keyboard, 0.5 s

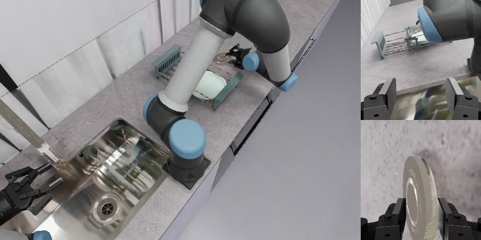R 256 815 968, -57 58 59, 40 82 -41, 28. L -371 629 247, 64 21 74, 70 22 -68, 45. Camera 856, 0 82 57, 100 0 0

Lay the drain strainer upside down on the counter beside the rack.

R> a4 f4 w3 k13 l13 z12
